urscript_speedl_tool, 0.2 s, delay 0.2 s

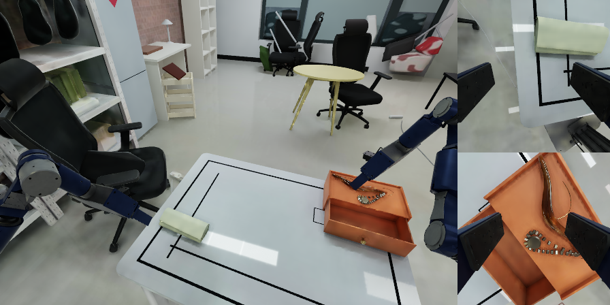R 443 509 518, -15 96 23, 84 0 55, 70. L -278 553 406, 34 91 25, 89 -22 -40, 86. Base. Camera 654, 0 61 80, 100 0 0

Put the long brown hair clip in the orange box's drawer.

speedl(in_tool([0.023, 0.011, 0.001, 0.05, -0.03, -0.12]), a=5) # right
rq_move(47) # right
speedl(in_tool([0.000, 0.000, 0.000, 0.00, 0.00, 0.00]), a=5) # left
rq_move(0) # left
set_base([0.000, 0.000, 0.00])
